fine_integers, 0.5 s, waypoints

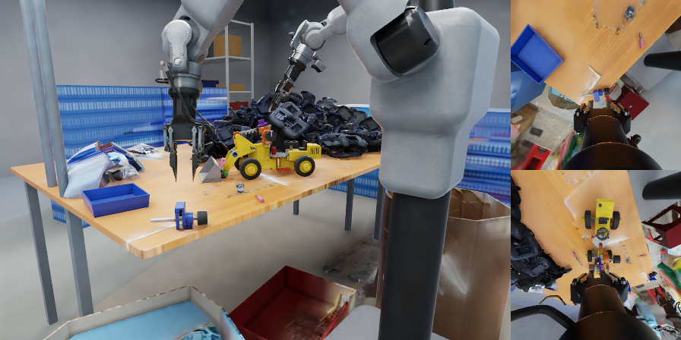R 539 -71 236, 30 43 -85, -83 55 -2, 16. L 347 446 116, -18 18 -97, -76 -65 2, 36. Camera -249 853 295, 67 -71 -23, -73 -68 0
53907,-7101,23636,-12460,23166,3312,1601,34694,44644,11618,-27513,12674,3653,3624

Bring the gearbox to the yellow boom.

53933,-7108,23638,-12455,23162,3312,1548,33336,47230,6402,-28647,9831,3827,3734
